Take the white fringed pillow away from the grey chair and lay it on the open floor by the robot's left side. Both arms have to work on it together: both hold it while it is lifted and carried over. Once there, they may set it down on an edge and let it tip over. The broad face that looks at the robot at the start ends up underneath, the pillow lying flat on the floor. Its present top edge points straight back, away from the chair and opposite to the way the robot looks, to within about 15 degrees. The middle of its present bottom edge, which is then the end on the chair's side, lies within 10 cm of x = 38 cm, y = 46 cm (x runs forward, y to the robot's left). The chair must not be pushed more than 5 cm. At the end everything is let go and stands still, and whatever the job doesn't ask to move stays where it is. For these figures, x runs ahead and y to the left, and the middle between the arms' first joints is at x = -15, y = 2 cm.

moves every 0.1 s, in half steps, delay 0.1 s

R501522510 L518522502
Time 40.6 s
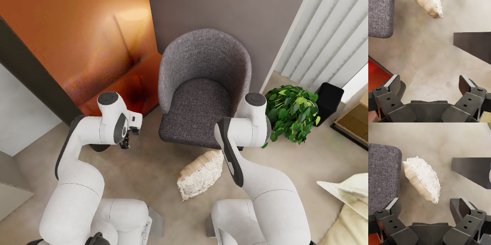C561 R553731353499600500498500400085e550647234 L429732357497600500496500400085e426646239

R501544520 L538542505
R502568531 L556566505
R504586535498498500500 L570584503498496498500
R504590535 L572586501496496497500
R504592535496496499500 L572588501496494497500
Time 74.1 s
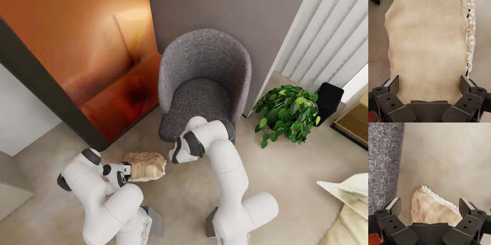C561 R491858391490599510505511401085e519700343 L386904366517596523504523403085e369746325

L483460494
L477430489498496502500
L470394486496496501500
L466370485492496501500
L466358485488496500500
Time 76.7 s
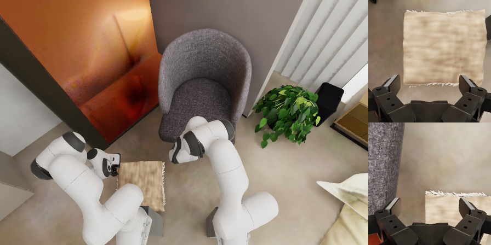C561 R491858391490599510505511401085e519700343 L376866363517598507506506400085e367703327

L496502501
L496502501
L496502501
L496502501
L498502502
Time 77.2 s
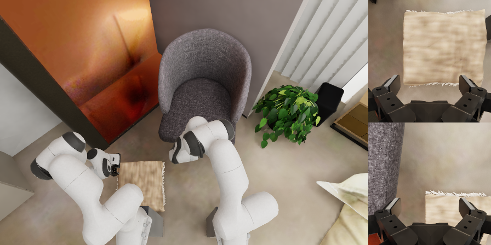C561 R491858391490599510505511401085e519700343 L376866363517598507506506400085e367703327

hold
hold
hold
hold
hold
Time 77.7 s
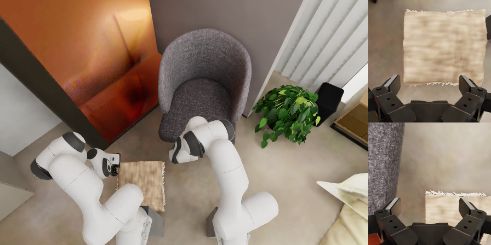C561 R491858391490599510505511401085e519700343 L376866364516598507506506400085e367703327

done
